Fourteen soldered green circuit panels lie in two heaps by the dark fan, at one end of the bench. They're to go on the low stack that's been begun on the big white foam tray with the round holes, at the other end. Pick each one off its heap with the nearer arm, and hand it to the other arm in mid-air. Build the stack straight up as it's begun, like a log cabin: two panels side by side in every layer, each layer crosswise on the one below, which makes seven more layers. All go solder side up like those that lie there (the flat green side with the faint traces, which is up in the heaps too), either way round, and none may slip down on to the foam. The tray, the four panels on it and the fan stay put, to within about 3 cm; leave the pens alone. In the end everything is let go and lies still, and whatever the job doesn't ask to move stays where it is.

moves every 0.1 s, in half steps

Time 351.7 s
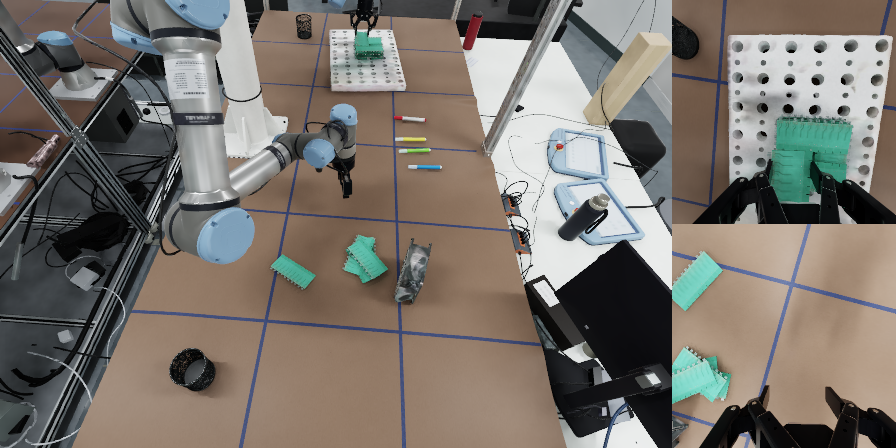C555 R506731449503600498485502599087 L535720703494599489600507504060

R384574312499562504500
R370564297499568504500
R359552287497572504500
R387534333498556502500
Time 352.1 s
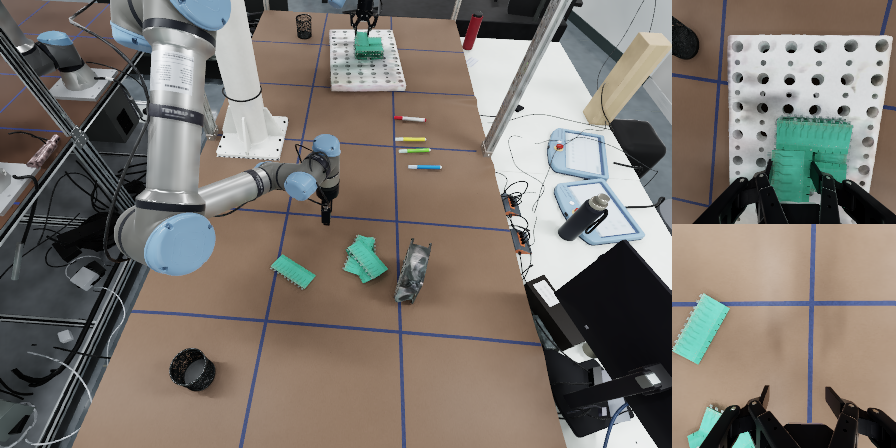C555 R492739426500600497512503599087 L535720703494599489600507504060

R388522337496554503500
R388510343496552503500
R384502342496552503500
R382494342496552503500
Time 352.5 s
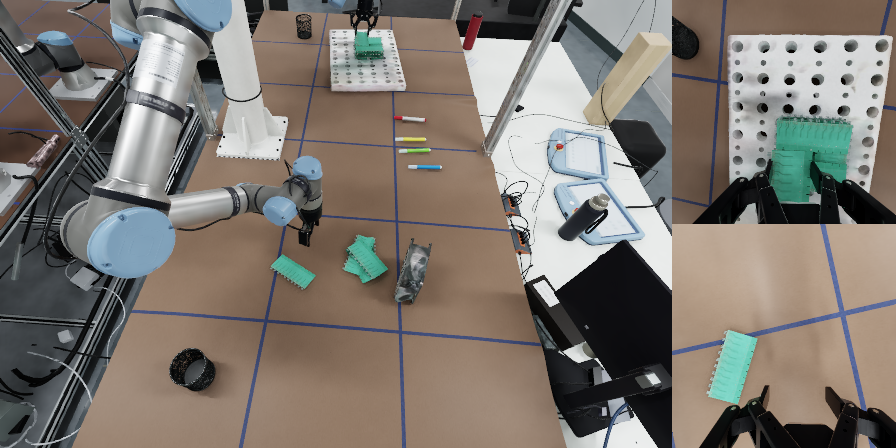C555 R478741407498600496534504594087 L535720703494599489600507504060

R388486353496550501500
R398482370496544501500
R413480390498538500500
R432480412498530500500
